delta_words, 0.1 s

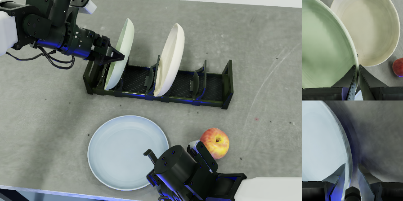R 9 604 214, -42 80 43, 57 60 -56, 16. L -74 448 447, 73 63 27, 61 -41 -68, 4. Camera 623, 0 81 58, 100 0 0

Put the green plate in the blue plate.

R right 1 up 5 near 1 tipaway 0 open 5 L right 8 up 34 near 12 tipaway 0 close 4
